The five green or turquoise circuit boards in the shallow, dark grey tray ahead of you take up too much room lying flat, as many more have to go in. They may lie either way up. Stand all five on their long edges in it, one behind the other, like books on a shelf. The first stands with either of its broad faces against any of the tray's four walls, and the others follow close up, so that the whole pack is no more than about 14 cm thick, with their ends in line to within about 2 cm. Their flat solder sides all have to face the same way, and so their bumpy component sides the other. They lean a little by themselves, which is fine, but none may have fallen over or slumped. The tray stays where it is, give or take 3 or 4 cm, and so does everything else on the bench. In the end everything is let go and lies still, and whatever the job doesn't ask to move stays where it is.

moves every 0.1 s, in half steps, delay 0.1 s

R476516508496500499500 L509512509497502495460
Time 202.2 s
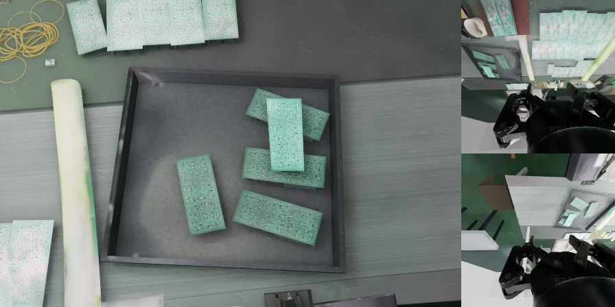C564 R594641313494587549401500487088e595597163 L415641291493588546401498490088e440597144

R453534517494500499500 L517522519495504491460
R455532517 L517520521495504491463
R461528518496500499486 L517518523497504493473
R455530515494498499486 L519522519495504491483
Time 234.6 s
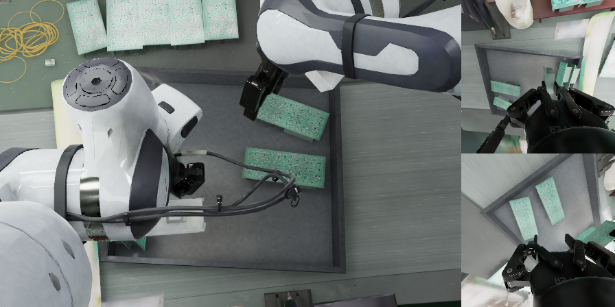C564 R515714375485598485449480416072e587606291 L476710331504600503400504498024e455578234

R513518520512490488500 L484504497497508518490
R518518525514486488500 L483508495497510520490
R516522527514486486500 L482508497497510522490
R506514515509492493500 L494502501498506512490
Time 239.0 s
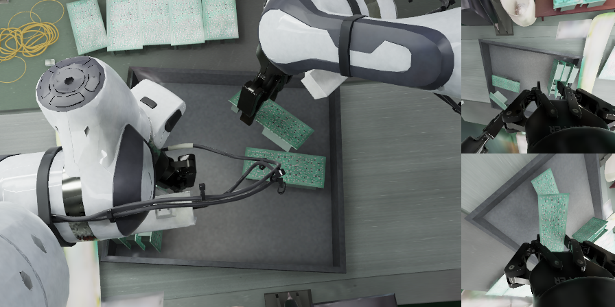C564 R510718371470592476440462429059e589610293 L478707333520598508403521486048e452576233

R470480461478522521490 L537478510508482465500
R466480462478522523490 L541482513509482467500
R466482460478522523490 L541484513509482467500
R467484462478522521490 L540488514509482467500
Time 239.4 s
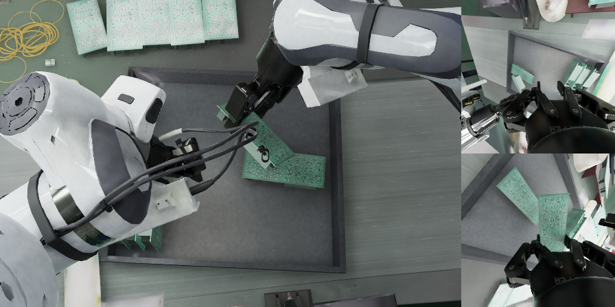C564 R503715363452582468437443448059e594610293 L486702336541589517414545475048e450576232

R467484462478522521490 L540490516509480467500
R466484462480522521490 L542500517507480467500
R467486462480522521490 L538510518509482469500
R481490477488512512490 L520512513507490481500
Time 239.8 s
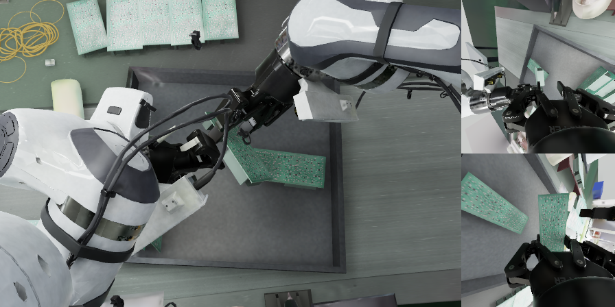C564 R496712355436569466439427468059e599610292 L495701339558576528432565467048e451576233

R493494491497504506490 L513516510503496494500
R498494502 L513518508
R498494500 L515524510
R500494498 L509520507
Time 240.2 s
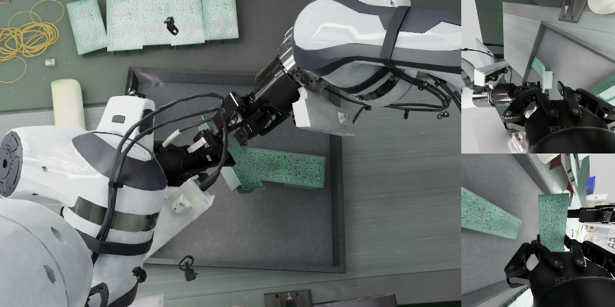C564 R496712355434567466440426470059e601610292 L498705340560574530434567466048e454578236

R500494500 L507512507
R500496498 L505510505
L507516505
L505514505
